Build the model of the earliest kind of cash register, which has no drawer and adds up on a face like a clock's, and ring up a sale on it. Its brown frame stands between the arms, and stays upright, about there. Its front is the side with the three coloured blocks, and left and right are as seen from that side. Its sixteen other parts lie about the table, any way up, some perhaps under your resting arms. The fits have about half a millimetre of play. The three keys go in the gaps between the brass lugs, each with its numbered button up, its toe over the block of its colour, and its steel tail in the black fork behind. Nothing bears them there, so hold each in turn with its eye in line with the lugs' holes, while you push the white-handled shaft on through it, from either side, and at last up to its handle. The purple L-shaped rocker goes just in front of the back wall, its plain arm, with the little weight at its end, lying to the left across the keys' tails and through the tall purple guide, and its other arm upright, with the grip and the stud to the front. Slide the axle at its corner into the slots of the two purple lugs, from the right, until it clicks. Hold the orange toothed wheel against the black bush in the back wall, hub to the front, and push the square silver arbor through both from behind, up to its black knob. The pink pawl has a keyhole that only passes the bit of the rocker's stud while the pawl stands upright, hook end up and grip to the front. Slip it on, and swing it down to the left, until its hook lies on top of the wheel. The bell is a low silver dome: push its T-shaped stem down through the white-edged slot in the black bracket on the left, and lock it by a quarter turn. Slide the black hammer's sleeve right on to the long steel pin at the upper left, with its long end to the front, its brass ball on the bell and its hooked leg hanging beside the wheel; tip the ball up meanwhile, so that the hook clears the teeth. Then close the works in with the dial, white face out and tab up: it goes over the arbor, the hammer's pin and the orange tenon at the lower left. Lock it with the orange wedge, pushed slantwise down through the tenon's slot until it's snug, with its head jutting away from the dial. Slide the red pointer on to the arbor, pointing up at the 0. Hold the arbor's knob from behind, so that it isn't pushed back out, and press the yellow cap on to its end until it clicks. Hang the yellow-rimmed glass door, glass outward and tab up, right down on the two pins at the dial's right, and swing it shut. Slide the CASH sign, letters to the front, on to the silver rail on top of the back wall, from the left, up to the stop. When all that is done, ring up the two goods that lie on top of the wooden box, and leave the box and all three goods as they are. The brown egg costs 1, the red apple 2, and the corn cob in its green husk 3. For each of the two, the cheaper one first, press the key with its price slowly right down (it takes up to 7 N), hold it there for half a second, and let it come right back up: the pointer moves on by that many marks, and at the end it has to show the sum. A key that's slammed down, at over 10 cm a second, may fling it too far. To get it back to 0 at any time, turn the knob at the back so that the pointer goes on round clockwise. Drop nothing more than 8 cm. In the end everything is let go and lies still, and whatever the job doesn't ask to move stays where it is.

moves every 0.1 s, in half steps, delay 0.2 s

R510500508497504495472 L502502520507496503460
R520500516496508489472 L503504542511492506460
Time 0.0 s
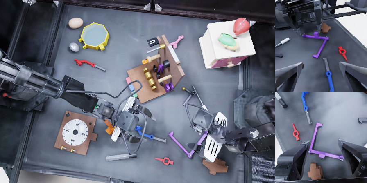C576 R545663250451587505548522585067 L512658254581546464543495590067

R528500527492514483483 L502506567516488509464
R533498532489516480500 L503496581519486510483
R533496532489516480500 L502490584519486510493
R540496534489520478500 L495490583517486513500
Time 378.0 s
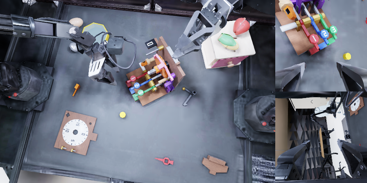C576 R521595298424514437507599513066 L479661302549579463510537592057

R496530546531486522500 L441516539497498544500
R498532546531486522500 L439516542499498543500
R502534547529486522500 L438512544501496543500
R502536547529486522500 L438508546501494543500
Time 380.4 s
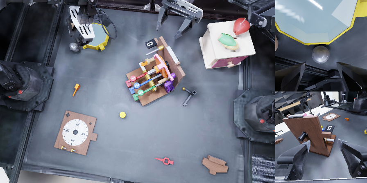C576 R524642337444517419422522558066 L433668344457587475455504589057

R494518491503492503500 L503498503
R494514491503492503500
R496510489502492502500
R496510491502494502500
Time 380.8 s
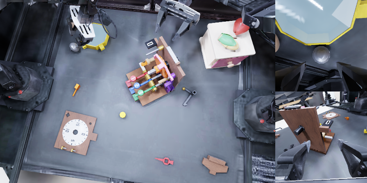C576 R523647338446516418419517556066 L433668344457587475455504589057

R496508491502494502500
R496508489502494502500
R496502489
R496496489
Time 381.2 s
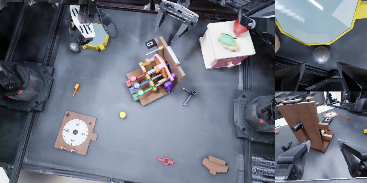C576 R523649338447516417418514555066 L433668344457587475455503589057

R497496488
R497496488
R498496490
R497496488
R498494490
R501494494
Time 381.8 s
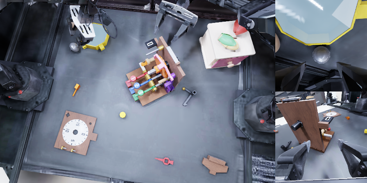C576 R523650337447517417417513555066 L433668344457587475455503589057

R502496498
R502494500
R502496498
R502496500
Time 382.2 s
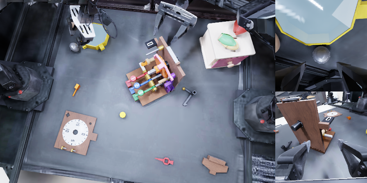C576 R522650337449517416417513554066 L433668344457587475455503589057

R500494500
R500496500
hold
hold
